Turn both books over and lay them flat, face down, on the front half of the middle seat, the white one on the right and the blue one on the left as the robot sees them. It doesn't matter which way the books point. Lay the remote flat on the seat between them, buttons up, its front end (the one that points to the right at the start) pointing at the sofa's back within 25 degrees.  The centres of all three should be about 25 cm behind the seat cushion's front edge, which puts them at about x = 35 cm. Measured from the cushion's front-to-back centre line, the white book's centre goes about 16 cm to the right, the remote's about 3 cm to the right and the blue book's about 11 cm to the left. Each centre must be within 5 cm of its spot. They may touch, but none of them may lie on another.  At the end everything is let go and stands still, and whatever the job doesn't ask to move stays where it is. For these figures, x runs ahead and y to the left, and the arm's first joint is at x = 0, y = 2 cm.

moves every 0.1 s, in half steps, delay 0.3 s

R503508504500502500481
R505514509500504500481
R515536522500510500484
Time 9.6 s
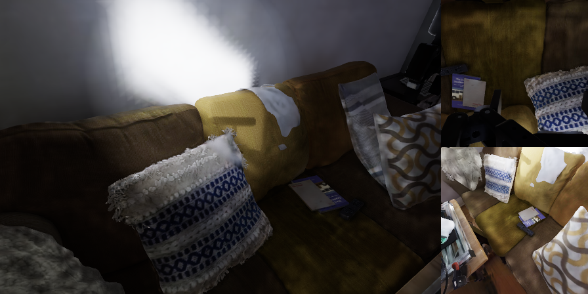C534 R605549372501600497412499452087e691484292

R523554535500516500494
R531570548500520502500
R536580553498524502500
R536582553500524502500
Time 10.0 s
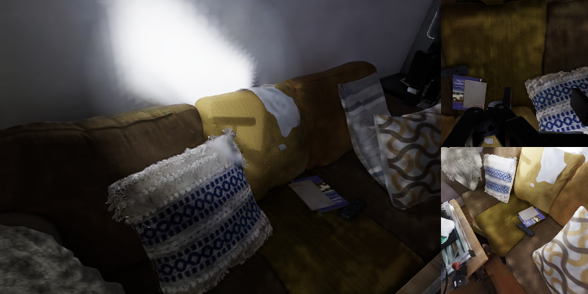C534 R606552373501600497411499454067e691483292

R536582553500526502500
R536580553500526500500
R536580553500526500500
R529562544502520500500
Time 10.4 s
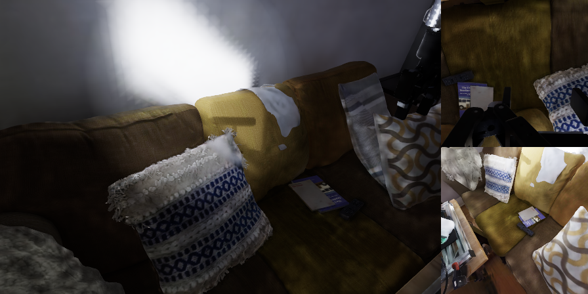C534 R611564380500600495407498463067e688482293

R531564544502520500500
R531566548502522500500
R536574553502524500500
R533562544502520500500
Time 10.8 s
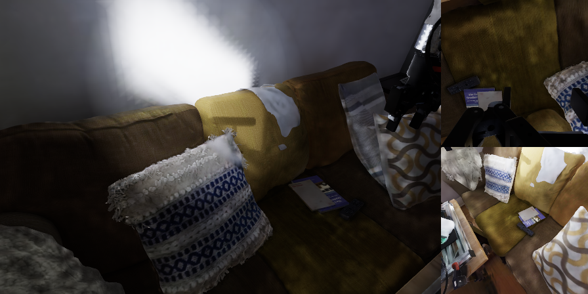C534 R615574386499600494404497473067e684480296

R533564546500520498500
R533566548500522498500
R536574553502524498500
R533562544502520498500
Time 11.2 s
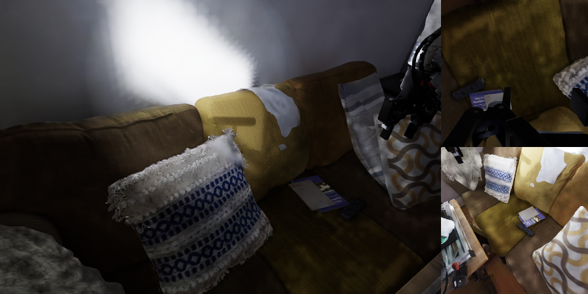C534 R619584391498600493402497482067e679477301

R533566544500520498500
R533568548500520498500
R538576553500524498500
R533564544500520498500
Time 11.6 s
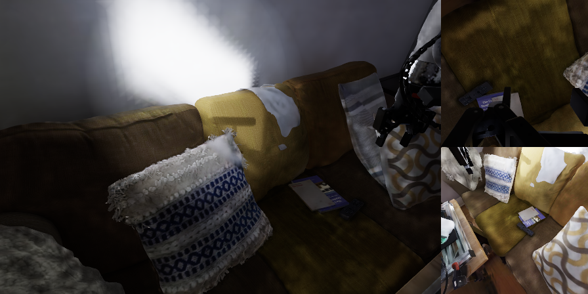C534 R623593397497600493400497491067e674475308

R533568544500520498500
R533570548500520498500
R536576553500522498500
R533564546500520498500
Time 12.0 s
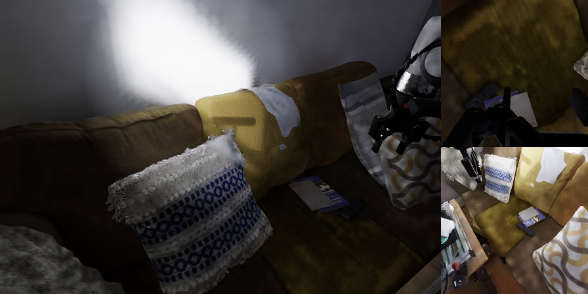C534 R627603403496600492400496501067e670472319

R533566548500520498500
R532568552500520498500
R533574558500522498500
R528562550500518498500
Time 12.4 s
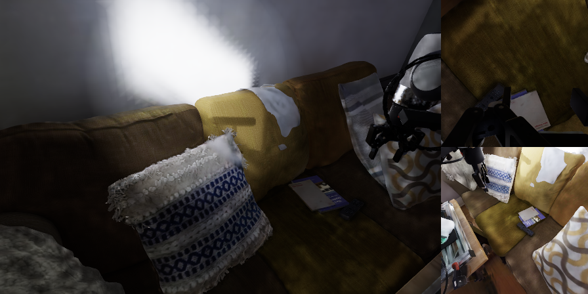C534 R632613408495600492401496510067e666472330

R530568552500520498500
R530570554500522498500
R533578560498524498500
R528564550498520498500
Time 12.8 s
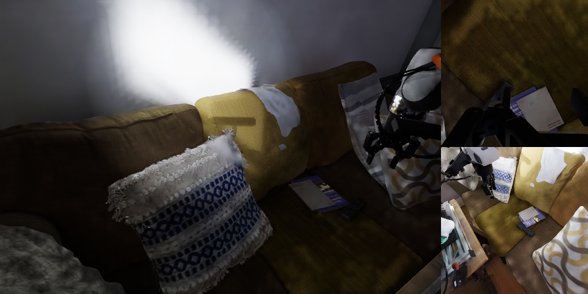C534 R636622414495600492402496519067e663473343

R528568552498520498500
R528572554500522500500
R531580558500524500500
R525566549500522500500
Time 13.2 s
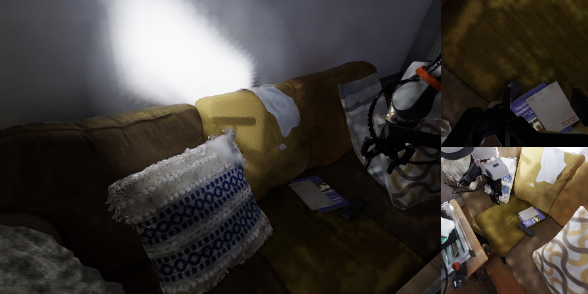C534 R641632420495599492404497527067e661477356

R525570549498522500500
R526572553498524500500
R531578558500526500500
R526566551500522500500
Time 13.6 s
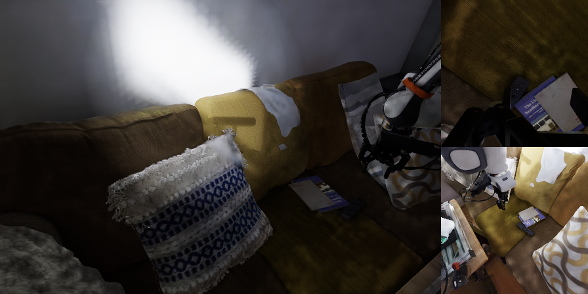C534 R645642426494599491407498536067e660483368

R528572550500522500500
R528574552500522500500
R533580558500526500500
R527568548500522500500
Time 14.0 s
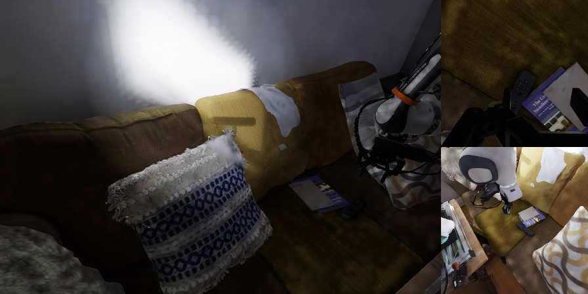C534 R649651432493599491410498544067e660490379

R530572550500522500500
R530574552500524500500
R533580558500526500500
R527568548500522500500
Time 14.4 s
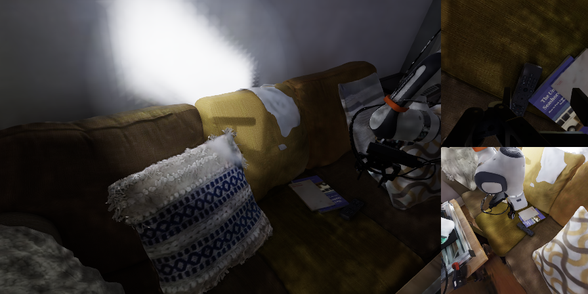C534 R653661437492599491415498552067e661498388

R528572550500522500500
R528572550500522500500
R528570550500522500500
R525560545500520500500
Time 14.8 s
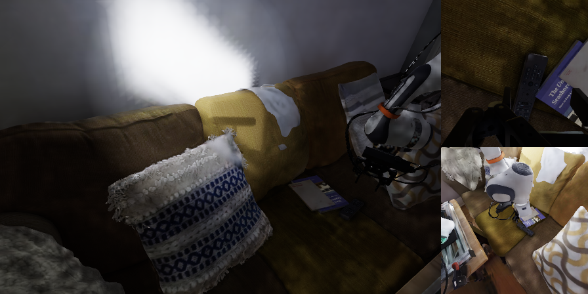C534 R657671443491599491420499560067e663507396

R522554539500518500500
R519544534500516500500
R516536528500514500500
R514530524500514500500
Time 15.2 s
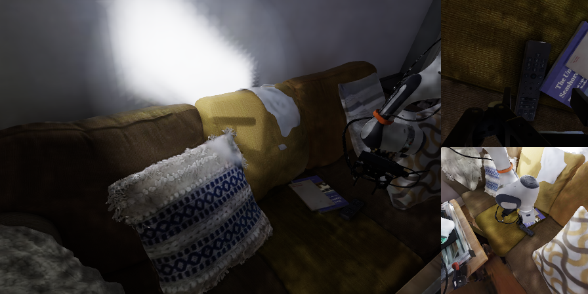C534 R660680449491599491425499566067e664516401

R513526520500512500500
R511522519500510500500
R511520517500510500500
R510518515500510500500
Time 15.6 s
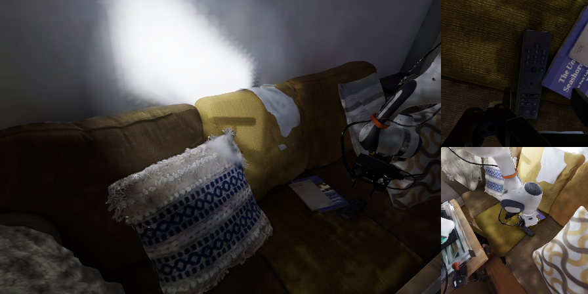C534 R662684452490599492428499569067e665521403

R512518514498510500500
R510514511498510500500
R509508507498508500500
R507504503498506500500
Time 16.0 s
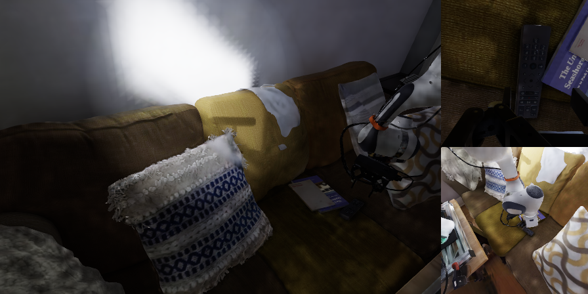C534 R663687453490599492429498571067e666523404

R505502503498506500500
R504500501498506500500
R504500501498506500500
hold
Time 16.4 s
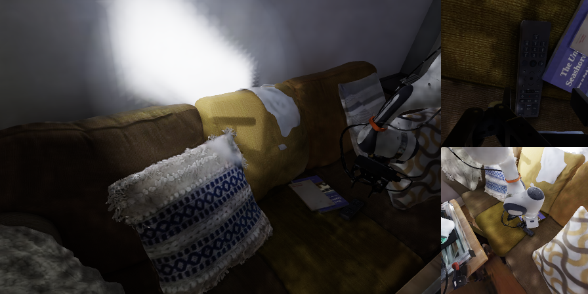C534 R663688454490599492430498571067e666525405

hold
hold
hold
hold
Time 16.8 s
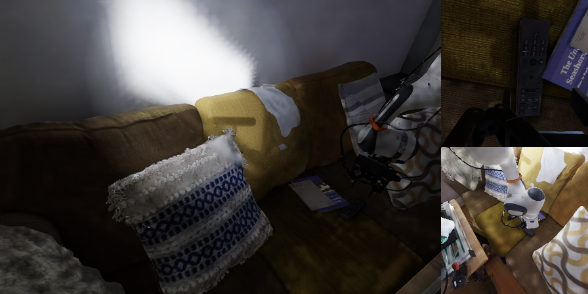C534 R664688455490599492432499573067e666525405

hold
R500506502
R503512504
R510532511
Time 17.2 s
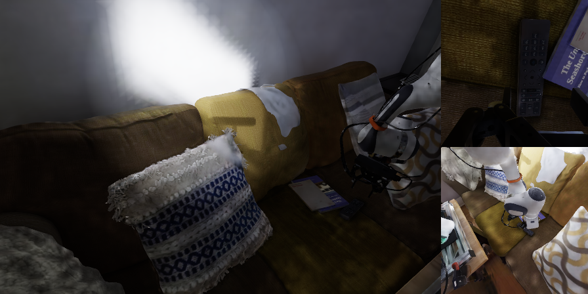C534 R664688454489599492432499573067e666526405

R516548516
R522570523
R526584526500502500500
R524576525
R520574523
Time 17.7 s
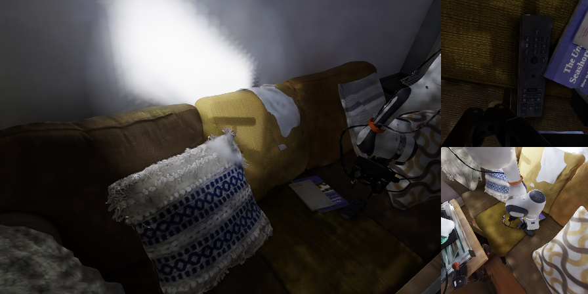C534 R665693456490599492432499574067e667530407

R513568520
R507560517
R504546514
R503538510
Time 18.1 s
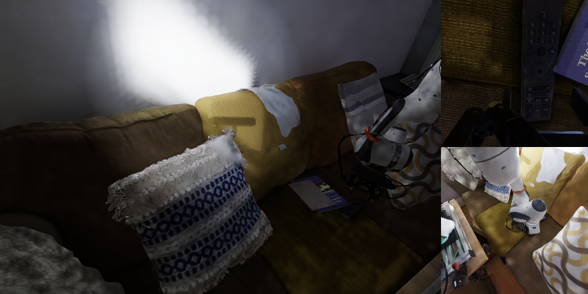C534 R668703458490599491434500575067e668540409

R503532508
R503528508
R503526506
R503524504
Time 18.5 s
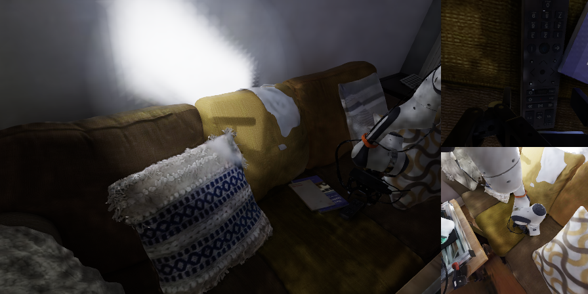C534 R669710459490599492434500575067e668546410

R503518504
R503518504
R503518504
R502516502
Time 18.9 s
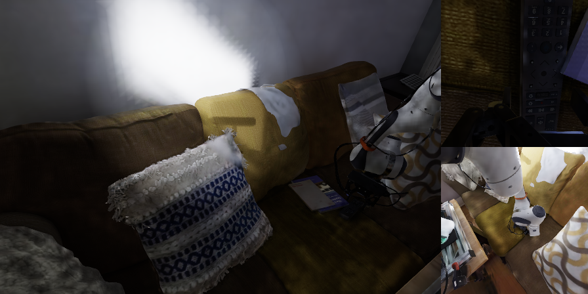C534 R669713459490599492434500575067e668550410

R502512502
R502508502
R502504502
hold
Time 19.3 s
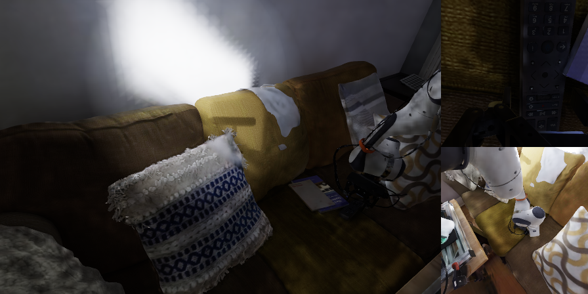C534 R669715459490599492434500575067e668552410

hold
hold
hold
hold
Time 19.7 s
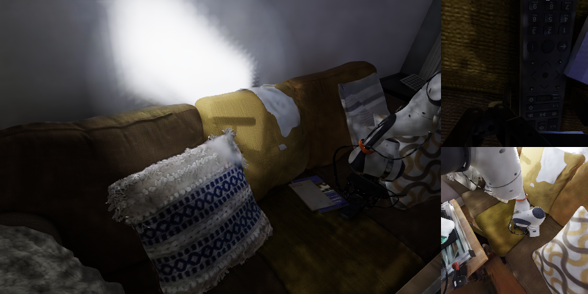C534 R669715460490599492434499575067e668553410

hold
hold
hold
R496500501
hold
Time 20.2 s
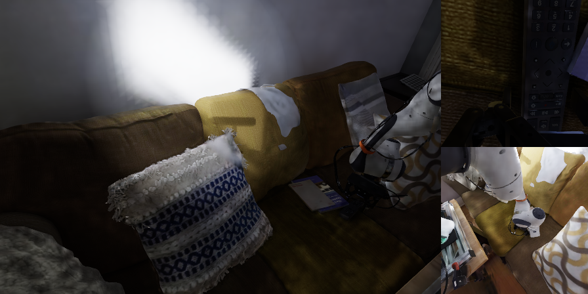C534 R670715460490599492433499574067e669553410

hold
hold
hold
R500500500500500500460
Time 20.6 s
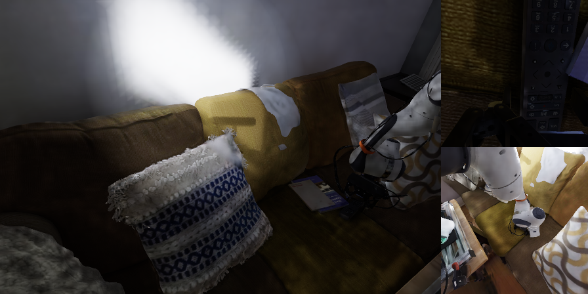C534 R669715460490599492433499574067e669553410

R500498500500500500460
R500498500500500500460
R500498500500500500460
R501500494500500500460
R501500494500500500460
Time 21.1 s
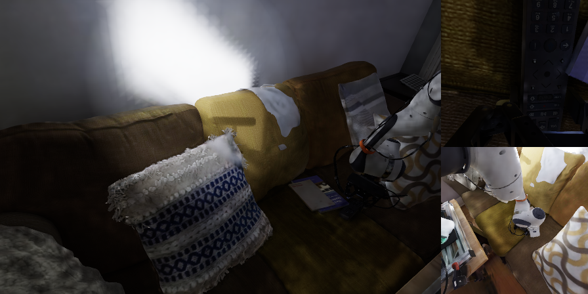C534 R669715460489599492433499574046e669553410

R508498487500500500460
R513496480
R516474471500496500490
R517452463500490498490
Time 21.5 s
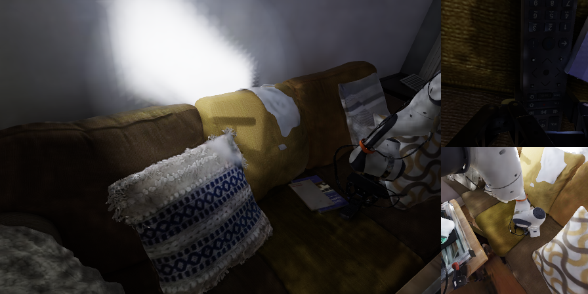C534 R669715460489599492433499574045e669552410

R507414454500480498490
R493380454502472498490
R471380452504462497490
R453394444504454499490
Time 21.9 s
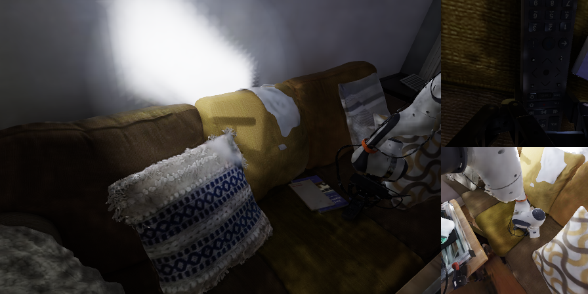C534 R671713457489599491430499571045e670548410

R444424434504448497490
R438450426506446497490
R438466426505446495490
R439474430506446497490
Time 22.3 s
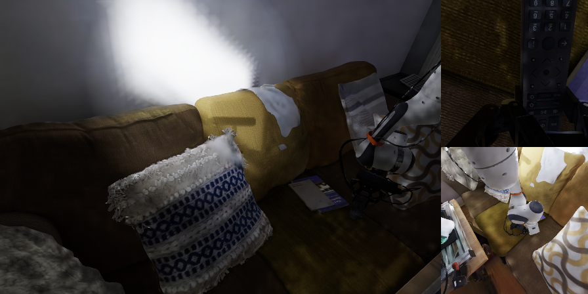C534 R665701451490599488416498554045e669537409

R442474436506446497490
R443472442508444497490
R445470445508444497490
R445470445508446497490
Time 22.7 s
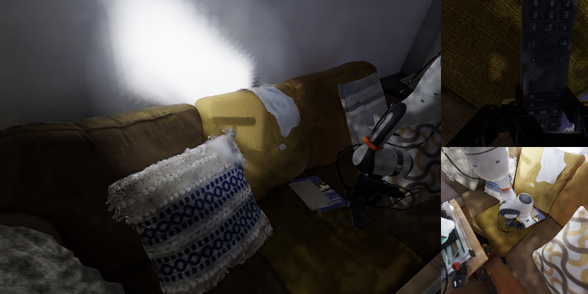C534 R655700440493599486404497528045e663533407

R445470445508446497490
R446470447508446497490
R448470447508444497490
R452470449508444497490
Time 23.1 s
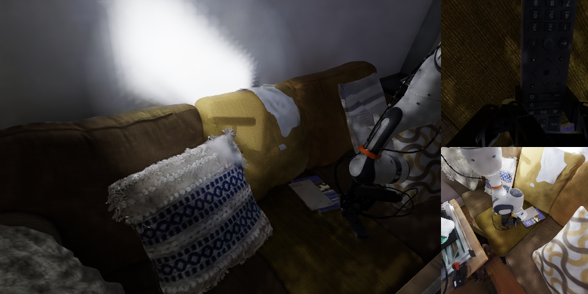C534 R645700430496599486400496500045e655531406

R454470450510444497490
R455470454510446497490
R474472472510462497490
R481490483508470497490
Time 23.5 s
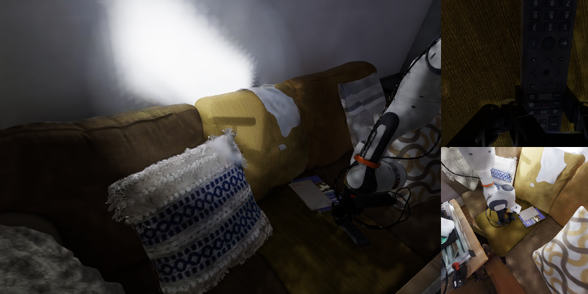C534 R635700420499599486404495472045e646530403

R489504492508474497490
R496510499508480497490
R501520506510486497490
R504526512510492499490
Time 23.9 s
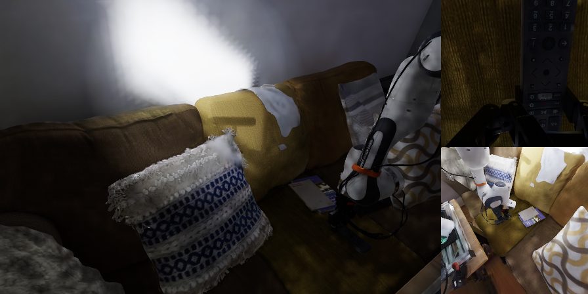C534 R629700414502599486411496454045e639530401

R505528519510496499490
R506526523508498499490
R506522525508498499490
R504520526508498499490
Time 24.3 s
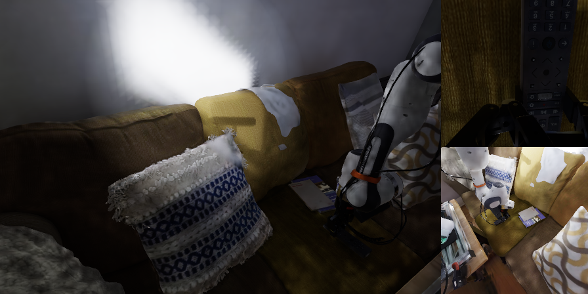C534 R628703411503599487413496450045e636533400

R504518524508498499490
R504518524508498499490
R504514524508498499490
R504512524508498499490
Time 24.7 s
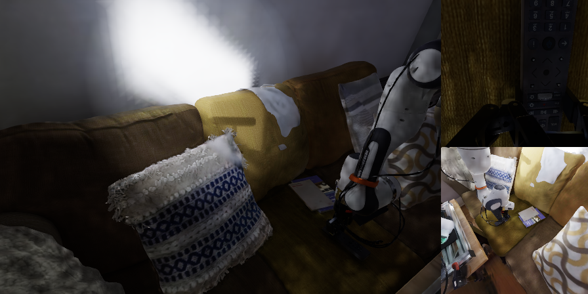C534 R628706412503599487414496450045e636536401

R504512524508498499490
R504512524508498499490
R504512524508498499490
R504510524508498499490
R504510524508500499490
R504510524508500499490
R504510524508500499490
R504510524508500499490
R504510524508500499490
R504510524508500499490
R504510524508500499490
R504510524508500499490
R502504512504500499517
R500498500500500500517
R500490502500500500517
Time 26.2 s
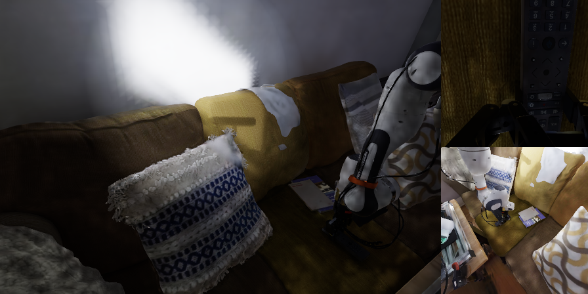C534 R628707412503599487414496450045e636537401

R503480504500502500510
R503454506
R501428508
R492406529503502493500
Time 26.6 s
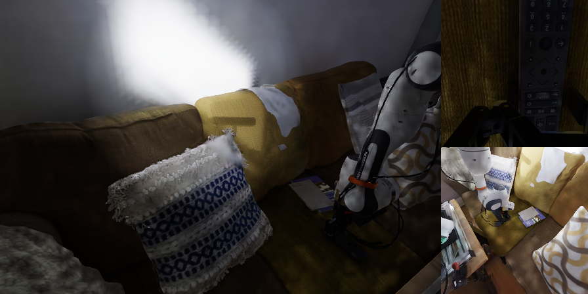C534 R628707411503599487414496449062e636536401

R487390548508504487500
R480410570511506480500
R475436578516510473500
R468462582518514471500
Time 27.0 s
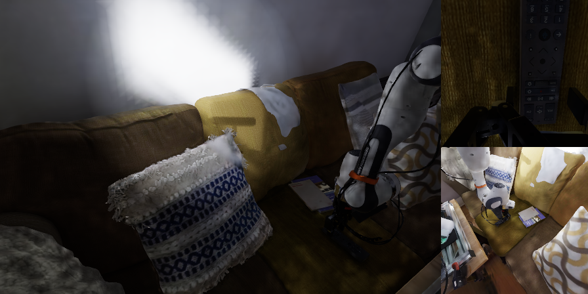C534 R627700416504599488414497449062e634532398

R473480561515514478500
R474490567517514477500
R477498576517516477500
R477504592521516475500
